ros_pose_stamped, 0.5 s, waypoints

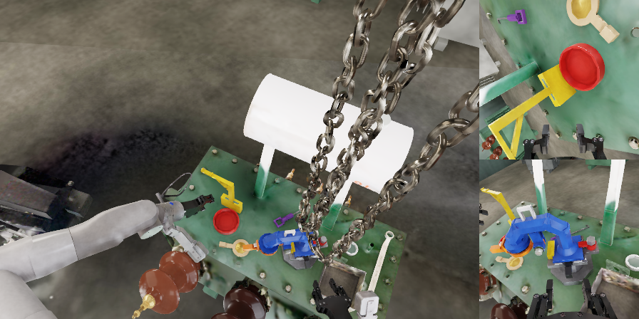R 404 -126 170, 71 58 -41, 55 -81 -19, 39. L 491 280 123, 63 -26 -73, -57 49 -67, 37. Camera 149 0 1107, 47 22 -86, 43 -90 0
right_pose: {position: {x: 0.4037, y: -0.1263, z: 0.1697}, orientation: {x: -0.817, y: -0.195, z: -0.488, w: 0.236}}
right_gripper: {position: 0.0391}
left_pose: {position: {x: 0.4909, y: 0.2802, z: 0.1232}, orientation: {x: -0.424, y: 0.828, z: -0.279, w: 0.241}}
left_gripper: {position: 0.0368}

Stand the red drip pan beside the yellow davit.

right_pose: {position: {x: 0.4038, y: -0.1264, z: 0.1698}, orientation: {x: -0.815, y: -0.195, z: -0.488, w: 0.243}}
right_gripper: {position: 0.0397}
left_pose: {position: {x: 0.4927, y: 0.2811, z: 0.1257}, orientation: {x: -0.768, y: 0.522, z: -0.362, w: 0.084}}
left_gripper: {position: 0.0378}
